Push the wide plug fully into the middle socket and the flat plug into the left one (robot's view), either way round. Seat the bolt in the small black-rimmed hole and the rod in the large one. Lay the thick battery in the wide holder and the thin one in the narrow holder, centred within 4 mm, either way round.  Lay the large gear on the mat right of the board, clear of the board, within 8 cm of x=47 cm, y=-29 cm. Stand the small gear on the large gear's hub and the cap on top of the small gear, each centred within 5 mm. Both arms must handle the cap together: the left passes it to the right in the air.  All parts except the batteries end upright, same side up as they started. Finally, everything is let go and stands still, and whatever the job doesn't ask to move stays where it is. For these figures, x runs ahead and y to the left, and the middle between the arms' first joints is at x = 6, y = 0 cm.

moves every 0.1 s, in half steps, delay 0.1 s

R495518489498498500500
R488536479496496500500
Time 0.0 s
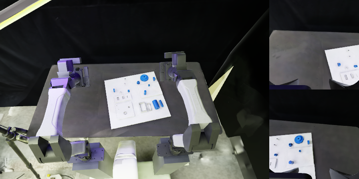C556 R546675390492565576600501510074 L423675379496567575600499506073

R477580452490490497489
R465620428484484496489
R454648415480480496489
R454652415480480494495
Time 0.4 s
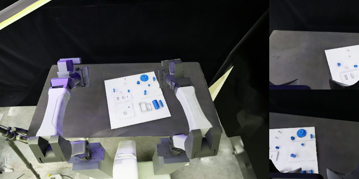C556 R542687382488568572599501515059 L423675379496567575600499506073

R459634428486482495491
R464616438490486497500
R476582460496492498495
R482558474500496500500
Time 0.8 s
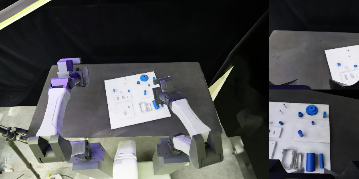C556 R535709368482576562596500527048 L423675379496567575600499506073

R491530491
R498516498
R502510498
R502512496
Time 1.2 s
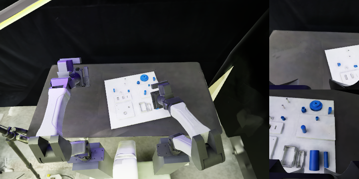C556 R533713367480575563596500529047 L423675379496567575600499506073

R503514492
R505516490494504497500
R503516490494502497500
R503512492
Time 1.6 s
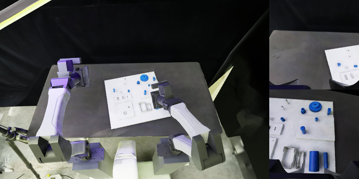C556 R533713367481575564596500528047 L423675379496567575600499506073

R503510492
R501506494
R500504496
R500504496
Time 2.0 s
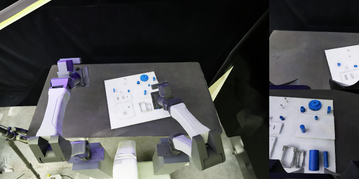C556 R534714366482576563596500528047 L423675379496567575600499506073

R500504496
R500504496
R500504498
R500502498
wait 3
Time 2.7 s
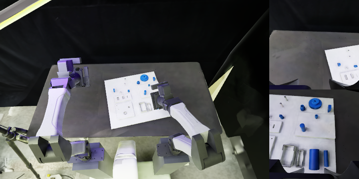C556 R534715366482576562596500528047 L423675379496567575600499506073

hold
R497510510
R494522518
R491534527
R491540535
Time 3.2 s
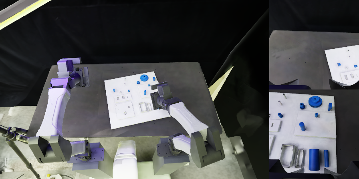C556 R533718366482578560596500528047 L423675379496567575600499506073

R488532539508500505500
R488524543510500505500
R488506537512500505500
R489496529512498505500
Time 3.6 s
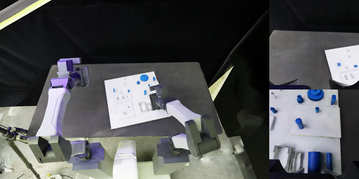C556 R533725369483580558596500528047 L423675379496567575600499506073

R494490522512498505500
R496492516508500505500
R497494512506498503500
R497494510506498503500
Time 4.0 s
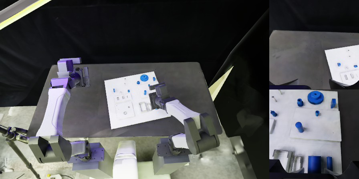C556 R532725371482578560596500528047 L423675379496567575600499506073

R497494510
R497496506
hold
hold
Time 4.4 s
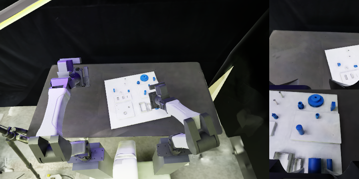C556 R531724372481576562596500528047 L423675379496567575600499506073

hold
hold
R502500498500500500460
R502500498500500500460
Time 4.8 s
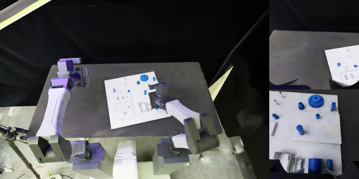C556 R531724372481576562596500529040 L423675379496567575600499506073

R502500500500500500466
R502500500500500500471
R502500500500502500471
R502500500500502500471
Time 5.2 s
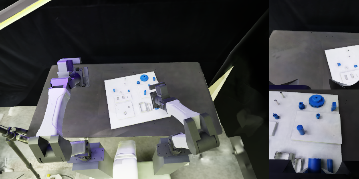C556 R531724372480576562596501529029 L423675379496567575600499506073

R500492500502500500490
R500484500504500500490
R500472500508500503490
R500464500510500503490
R486452495504502500490
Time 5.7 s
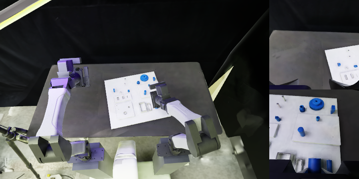C556 R531721372479574564596501529029 L423675379496567575600499506073

R473442489496502500490
R433446482480508496490
R395450480471514493490
R396480476469518493490
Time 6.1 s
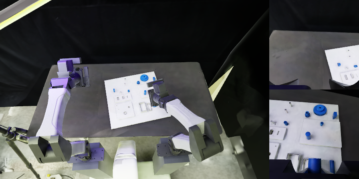C556 R524713371479575563595501531029 L423675379496567575600499506073

R422514470467522491490
R471540471475524490490
R496546482483520490490
R501526494492514495490
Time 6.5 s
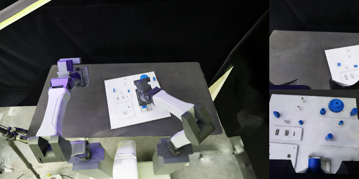C556 R510715368484583553596502527029 L423675379496567575600499506073

R498512498498510498490
R496506500500506500490
R496506498
R496506500
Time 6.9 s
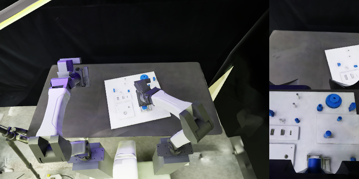C556 R511716368487584552597501523029 L423675379496567575600499506073

R496504502
R496502502
R496502502
hold
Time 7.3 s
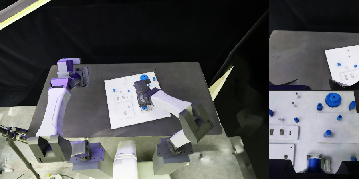C556 R511717368487584552598501522029 L423675379496567575600499506073

hold
hold
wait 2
R498508502
R496518502
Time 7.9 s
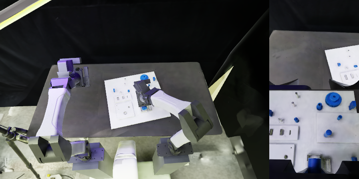C556 R511717368488584552598501522029 L423675379496566575600499506073

R495524506
R497530506
R500524504504500500490
R500518504510500501490
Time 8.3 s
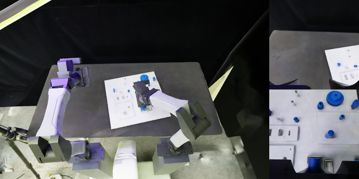C556 R510720369488584552598501522029 L423675379496566575600499506073

R500514504514500503490
R499508506516500504490
R499500506518500506490
R500496504516500506490
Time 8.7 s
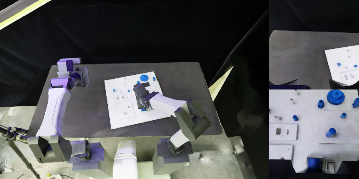C556 R510724368487582556598500522029 L423675379496566575600499506073

R502496502516500506490
R502494500514500503490
R502494500512500503490
R502492500508500503490
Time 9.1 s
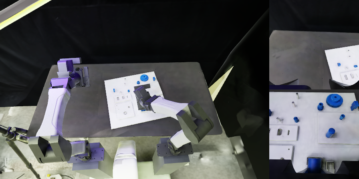C556 R510724368486578561598501522029 L423675379496566575600499506073

R502492500
R502492500
R502492500
R502492500
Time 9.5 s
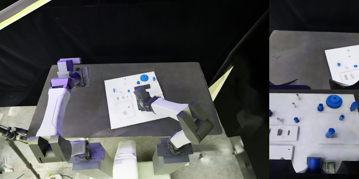C556 R510724368485577562598501522029 L423675379496566575600499506073

R502494500
R500496500
hold
hold
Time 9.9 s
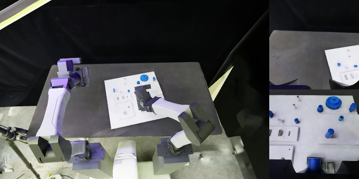C556 R510723368485576563598501522029 L423675379496566575600499506073

hold
R500500502500500498514
R500500500500500498514
R500498502500500498513
R500500500
hold
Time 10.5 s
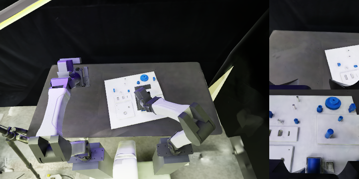C556 R510723368485576563598501522042 L423675379496566575600499506073

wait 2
R501482490
R504466478
R509442467
R514426461500502502500
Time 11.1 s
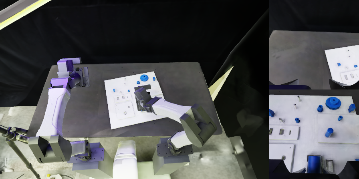C556 R510719366484576564597500523041 L423675379496566575600499506073

R535440475498502502488
R557464487494502497488
R600504508491496493500
R632530523489492491500
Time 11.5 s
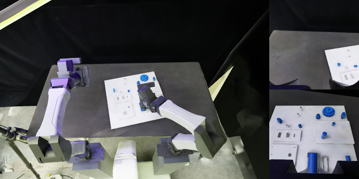C556 R515710365483573567598503522028 L423675379496566575600499506073

R636550523491484493500
R617562519492476495500
R569548515496470498500
R538532518502470502500
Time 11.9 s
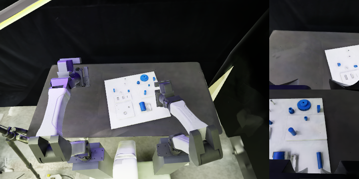C556 R540716370490577563599499517030 L423675379496566575600499506073

R509518513502474502500
R495514506502482504500
R492512499500488502500
R494512497498492502500
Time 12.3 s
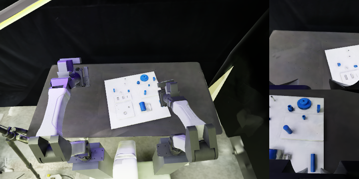C556 R543718372483575563596499527030 L423675379496566575600499506073

R496514496496496502500
R497514494
R499512494
R501508494
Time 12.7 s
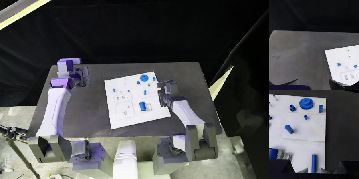C556 R542719372482576563596500528030 L423675379496566575600499506073

R500504498
hold
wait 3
R499516508
R496530518
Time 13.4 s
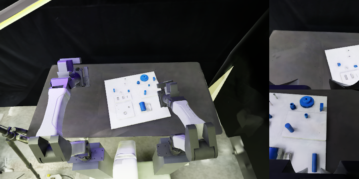C556 R542719371481576562596500529030 L423675379496566575600499506073

R494540524
R493538527
R495516528508500501500
R496500524510500501500
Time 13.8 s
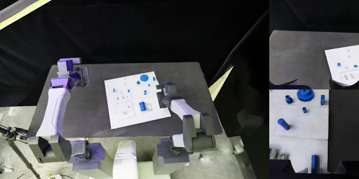C556 R542727373482579559596501529030 L423675379496566575600499506073

R496490518508500501500
R497490512506500501500
R497494508
R497494506
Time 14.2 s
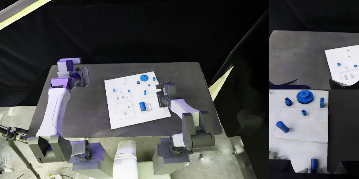C556 R542727375481577561596500529030 L423675379496566575600499506073

R498494504
R500496504
R500496504
R500496502
R500496502
R500496502
R500496502
R500496502
R500496502
R500496502
R500496502
R500496502
R500496502
R500496502
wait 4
R500500500500500500469
